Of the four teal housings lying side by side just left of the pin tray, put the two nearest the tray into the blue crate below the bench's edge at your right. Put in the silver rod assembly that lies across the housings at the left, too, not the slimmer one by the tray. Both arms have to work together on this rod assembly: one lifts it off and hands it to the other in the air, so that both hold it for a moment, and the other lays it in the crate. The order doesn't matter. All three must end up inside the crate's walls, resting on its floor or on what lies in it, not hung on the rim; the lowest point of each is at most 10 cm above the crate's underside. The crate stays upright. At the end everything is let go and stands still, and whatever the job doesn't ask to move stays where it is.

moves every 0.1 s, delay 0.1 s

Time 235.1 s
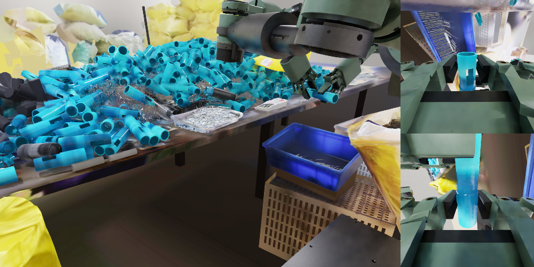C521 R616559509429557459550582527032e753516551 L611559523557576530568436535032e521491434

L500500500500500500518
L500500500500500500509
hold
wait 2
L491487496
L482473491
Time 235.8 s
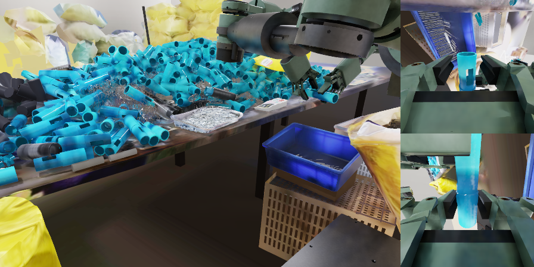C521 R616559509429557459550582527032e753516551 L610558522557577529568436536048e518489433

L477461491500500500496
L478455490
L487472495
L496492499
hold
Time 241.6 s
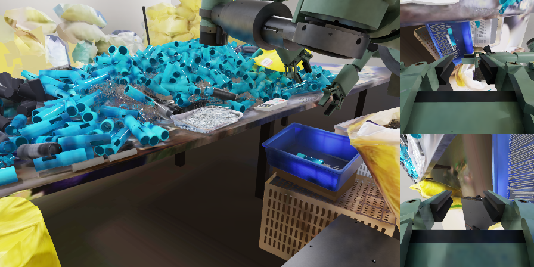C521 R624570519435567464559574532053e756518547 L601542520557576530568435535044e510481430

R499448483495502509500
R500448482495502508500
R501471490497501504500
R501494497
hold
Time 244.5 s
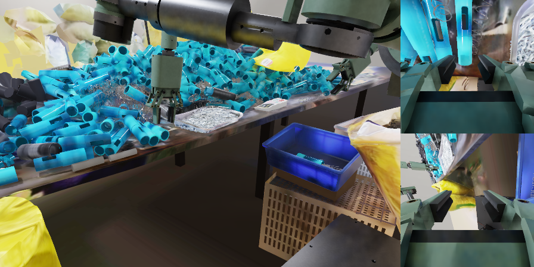C521 R624551513427557462551582526053e762507545 L472570459491599490578514561039e463478394

L499510499
L499513499
L499514498
L499514498
L498514498
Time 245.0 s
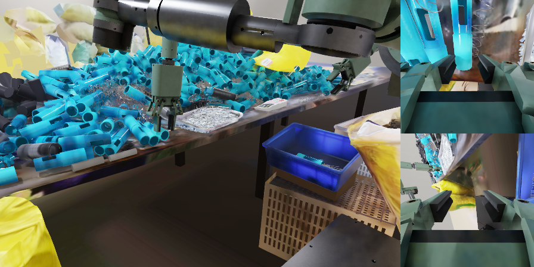C521 R624551513427557462551582526053e762507545 L471576459490599490578514561039e463481393

L499510499
L500504499500500500460
L500501500500500500460
L500499501500500500470
L498500499500500500470
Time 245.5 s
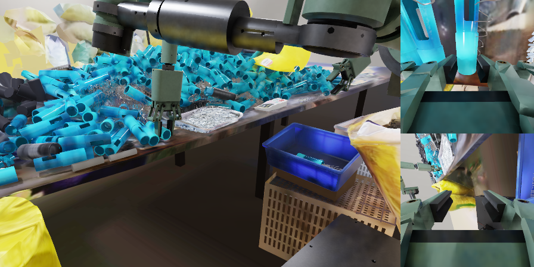C521 R624551513427557462551582526053e762507545 L471579458491599490578514561031e463481393

L499498500500500500470
L500476500
L500454500
L503444502
L505444502
L520450507505502494490
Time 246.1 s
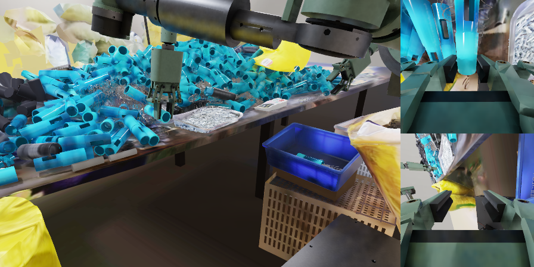C521 R624551513427557462551582526053e762507545 L472559458490599489578514561031e463474392

L534456512509504487490
L522476507506502491490
L505493502502500498490
hold
hold
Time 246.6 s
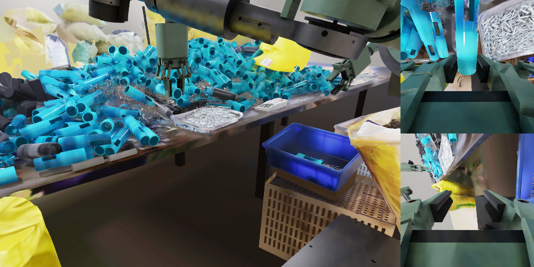C521 R624551513427557462551582526053e762507545 L481547461502600497581500559031e463469390

hold
L506503507501500500490e502501504
L524509524504501499490e508504515
L550516546508502498490e517508528
L580522563512503496490e527513540
L608525570514505493490e535518547
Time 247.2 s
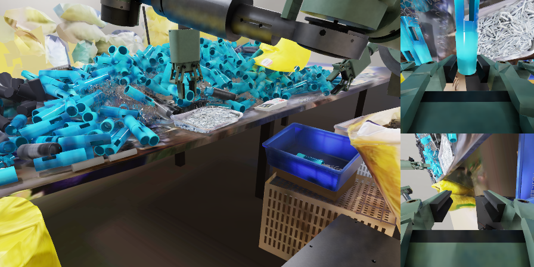C521 R624551513427557462551582526053e762507545 L499553479504600509581491558031e471472400

L633524566515506489490e543522550
L654521554514507485490e550525549
L666515537512508481490e554527545
L667508518510508478490e555527538
L657500500507508478490e553525531
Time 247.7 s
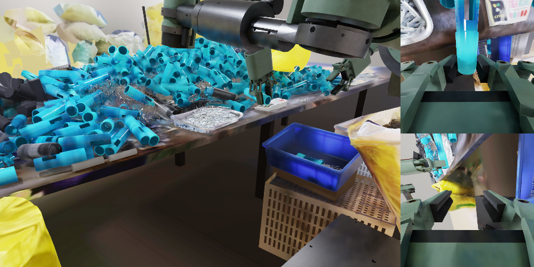C521 R624551513427557462551582526053e762507545 L578562504535589530578454544031e493483422

L635495487504507481490e548522524
L603492482502506485490e538517516
L561494486501504491490e522510508
L524498493500502496490e509504503
L504500499
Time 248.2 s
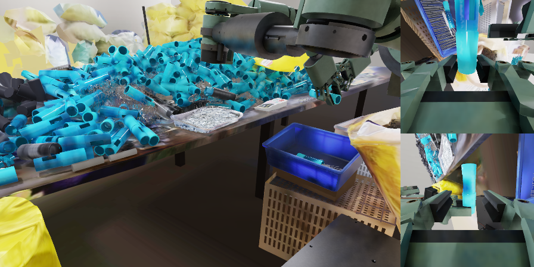C521 R624551513427557462551582526053e762508545 L624559498557577529568436535031e511491431

hold
hold
hold
R493508497e493514502
R479522490e478539506
R475523486e472544507
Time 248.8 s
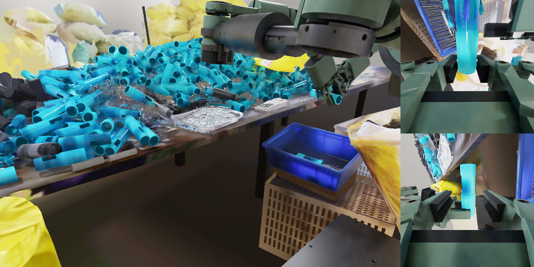C521 R621556511428558462552582526053e760512546 L624559498557577529568436535031e511491431

R485510492e484524504
R496501498
hold
hold
hold
R500500500500499500460
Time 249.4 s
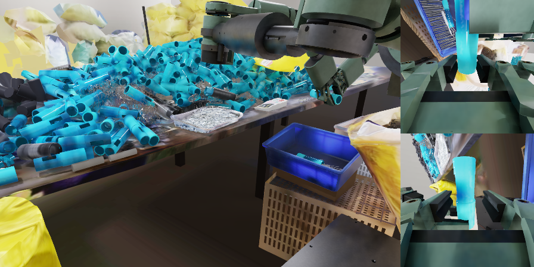C521 R617559509428557462551582526053e755521547 L624559498557577529568436535031e511491431

R500500500500499500460
R499500500500500500460
R500500501500500500469
R500500500500500500469
R500501500500500500469
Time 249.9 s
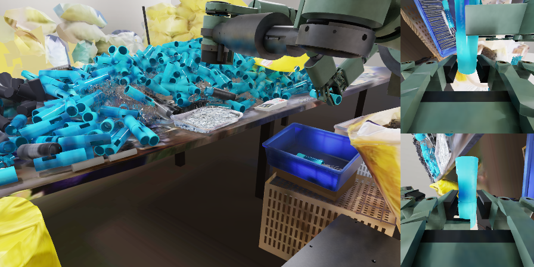C521 R617558509428557461551582527032e754521547 L624559498557577529568436535031e511491431

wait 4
L500500499500500500520
L500499500500500500520
L500500500500500500519
L500500500500500500508
hold
hold
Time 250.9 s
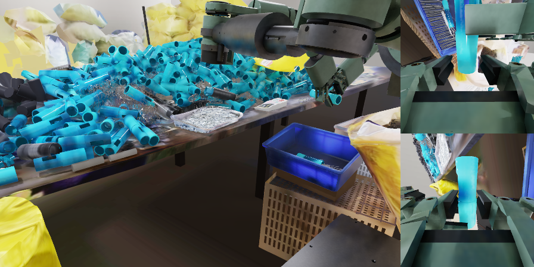C521 R617558509428557461551582527032e754521547 L624559498557577529568436535048e509490430

hold
L491487495
L482474490
L478461490500500500495
L478455491500500500495
L487472495
L496492499
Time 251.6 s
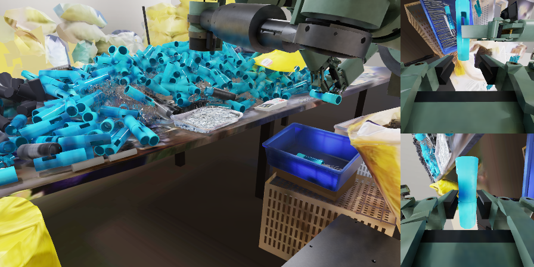C521 R617558509428557461551582527032e754521547 L614541495558576530567435535043e502483427

hold
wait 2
R499509504501500499490e497504500
R496535517504500495490e489514502
R494568530507500490490e477526504
R496597537510498485490e466535505
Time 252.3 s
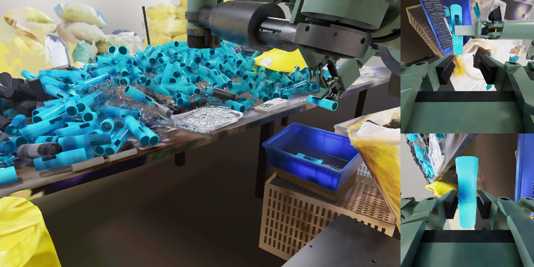C521 R616574516432565465557576531032e748527548 L614542495557576530567435535043e501482427

R503617536513495479490e456538506
R512624533514492475490e448536507
R520616531515489474490e446531506
R525597530515489476490e450523505
R523570526513490481490e459515503
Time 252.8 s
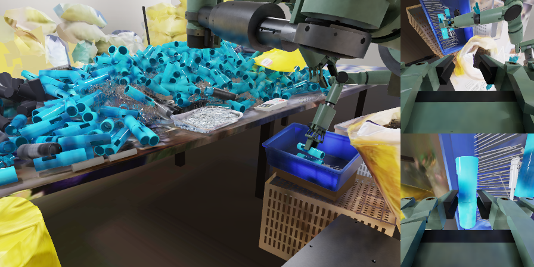C521 R624634534471593479575536556032e727542550 L614542495557576530567435535043e501482427

R515539518509493488490e474508502
R504513507504497495490e489503501
R500502502
hold
hold
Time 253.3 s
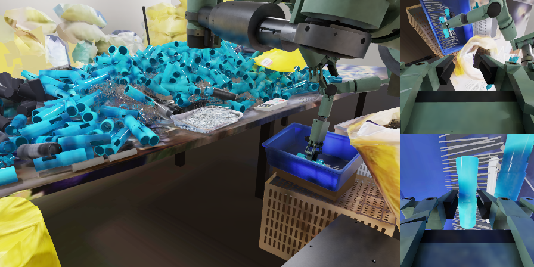C521 R629644538483597485574522563032e718546551 L614542495557576530567435535043e501482427

hold
R500506500
R500511500
R499507499500500500515
R500502499499500500515
R501500500500500500514
R501501500500500500507
